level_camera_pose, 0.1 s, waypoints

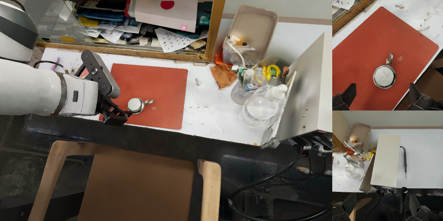R 328 213 17, 8 88 46, 98 2 -19, 89. L -181 517 186, 36 91 22, 54 -1 -84, 89. Camera 594, -10 95 29, 99 10 0
R582553254508588546598502481089 L455629297536591522554499416089

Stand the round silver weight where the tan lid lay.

L456631297536591522554499416062
